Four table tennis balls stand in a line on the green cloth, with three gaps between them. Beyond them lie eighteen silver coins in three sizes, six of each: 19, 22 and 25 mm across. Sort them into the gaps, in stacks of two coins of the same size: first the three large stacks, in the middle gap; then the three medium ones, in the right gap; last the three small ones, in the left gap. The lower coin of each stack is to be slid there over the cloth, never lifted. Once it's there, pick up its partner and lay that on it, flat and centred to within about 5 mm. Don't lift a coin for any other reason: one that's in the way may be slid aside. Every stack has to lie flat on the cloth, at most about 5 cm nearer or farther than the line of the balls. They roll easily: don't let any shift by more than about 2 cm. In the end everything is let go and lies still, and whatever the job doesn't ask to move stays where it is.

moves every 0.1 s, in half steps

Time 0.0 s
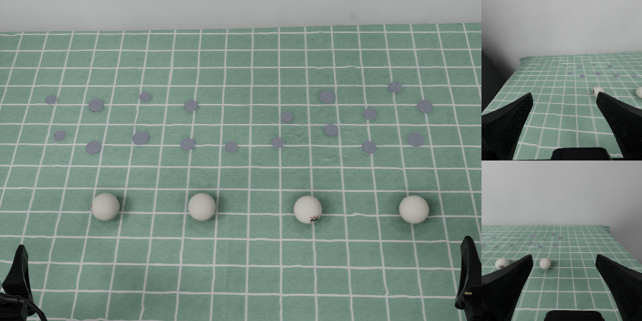C562 R570630294505523597600501495100 L418638291497533594599511499100

R499494501494498500460 L503492503496502499460
R494488503489498503460 L506484503490502498460
R491470514474494505460 L513464513479504495460
R487456524462490507473 L519444523470508495472
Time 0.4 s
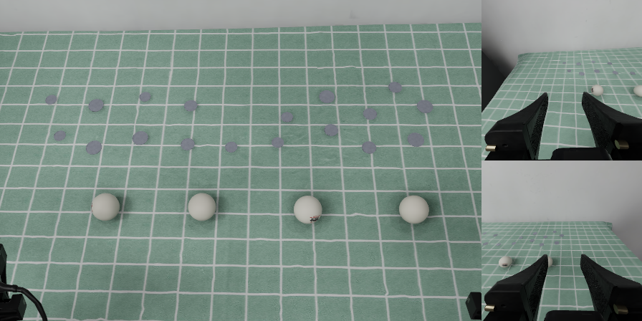C562 R570628295503532595600503496047 L419635291498541591599511497048

R485450554446488508486 L530432551459512492485
R485452576435488508500 L539430571449514491500
R487476602431490506500 L547448597445514492500
R490496616431492503500 L551466612444512494500
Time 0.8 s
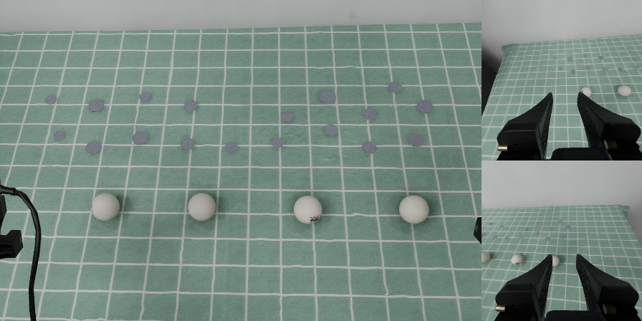C562 R567621307495559581600507501038 L424625301506562578599506488038

R491530620432494499500 L555494620445510495500
R491550620435494499500 L555514622448510498500
R491574614439496495500 L558540617449510499500
R490590607442496495500 L561556614450510501500
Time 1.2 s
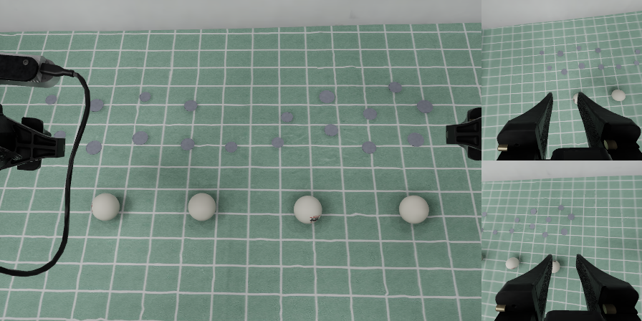C562 R566632332493587549600507501038 L433628325510586550598500480038

R490602596448498492500 L564576603453508501500
R489612586449498491500 L567586594456506501500
R491612568455498491500 L565600582459506501500
R491608554459498489500 L565606570459506501500
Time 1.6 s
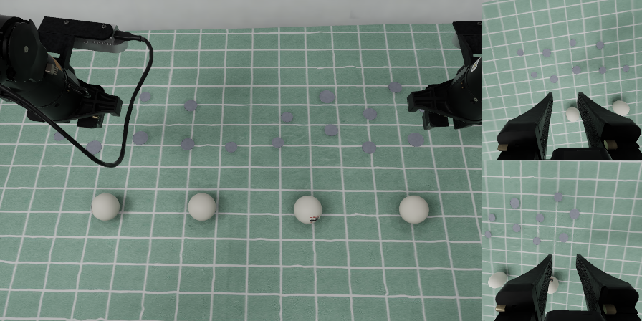C562 R564649345496597526600504500038 L441641339510595529597497476038

R494590537469500491500 L560604553465506501500
R495576527475500491500 L555598542469504502500
R498554516483500494500 L543580528476502501500
R500538508487498496500 L537564518480502500500
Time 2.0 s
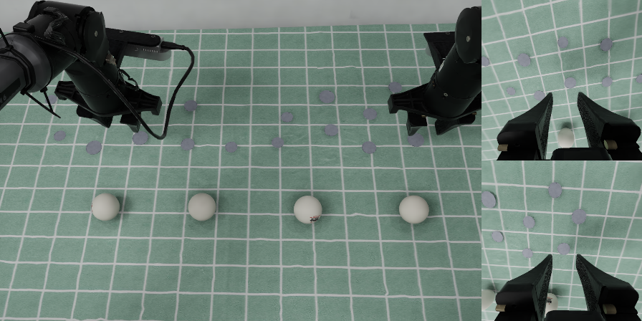C562 R563663351500599511600500500038 L449658348509599511596495473038

R500520503492498497500 L527544510486500500500
R500510500494498497500 L521530505489500500500
R499506499 L516514502494500500500
R499504499 L513504499
